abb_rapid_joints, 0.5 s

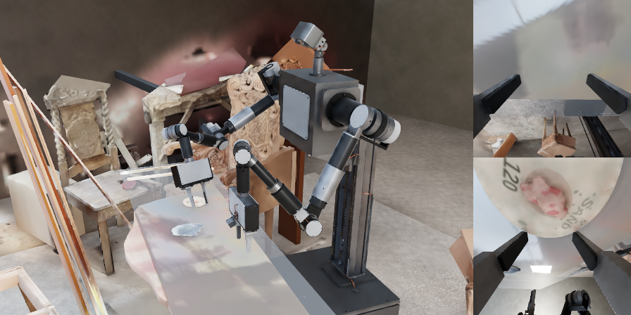R joints 152 -95 -125 -59 54 104 115, 497 14 16, -12 38 -92, -95 -31 -1, 56. L joints -117 -89 102 -113 -10 140 -18, 464 411 49, -2 -1 -100, 0 -100 1, 82. Camera 943 1681 829, -32 -88 -34, -94 34 0
T_ROB_R: MoveAbsJ [151.6,-95.2,-124.7,-58.9,53.9,104.3,114.9], vmax, fine, tool0;
T_ROB_R: g_MoveTo 55.6;
T_ROB_L: MoveAbsJ [-117.3,-89.3,102.2,-112.7,-10.3,139.7,-18.1], vmax, fine, tool0;
T_ROB_L: g_MoveTo 81.9;

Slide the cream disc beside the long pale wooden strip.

T_ROB_R: MoveAbsJ [151.8,-93.3,-123.1,-58.1,54.3,105.7,111.0], vmax, fine, tool0;
